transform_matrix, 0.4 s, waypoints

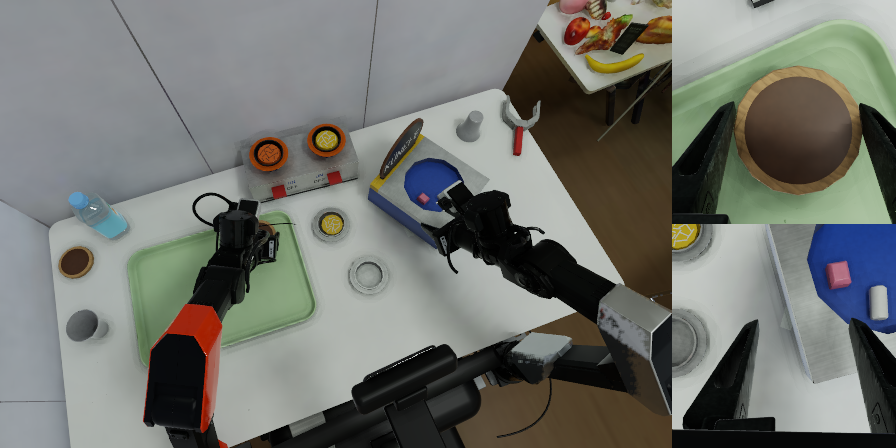R 305 -240 142, 70 18 -69, 25 -97 0, 54. L 440 114 42, 57 -29 -77, -45 -89 0, 75. Camera 91 58 903, 34 -13 -93, -35 -94 0
right matrix: 0.668 0.250 0.700 0.305 0.175 -0.968 0.179 -0.240 0.723 0.003 -0.691 0.142; gripper: 0.054
left matrix: 0.687 -0.450 0.571 0.440 -0.348 -0.893 -0.285 0.114 0.638 -0.003 -0.770 0.042; gripper: 0.075

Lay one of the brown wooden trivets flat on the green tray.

right matrix: 0.632 0.201 0.749 0.287 0.124 -0.980 0.158 -0.267 0.765 -0.007 -0.644 0.152
left matrix: 0.674 -0.472 0.569 0.431 -0.364 -0.882 -0.300 0.101 0.643 -0.005 -0.766 0.019; gripper: 0.034
